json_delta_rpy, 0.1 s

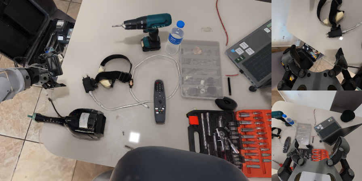R 557 -356 375, 78 19 -59, 24 -97 1, 121. L 450 404 140, 62 -43 -66, -78 -42 -46, 121. Camera 170 44 953, 30 6 -95, 20 -98 0

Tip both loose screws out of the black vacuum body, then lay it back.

{"left": {"position": {"x": -15.2, "y": 6.1, "z": -7.2}, "rotation": {"roll": 0.5, "pitch": 2.7, "yaw": -2.8}}}
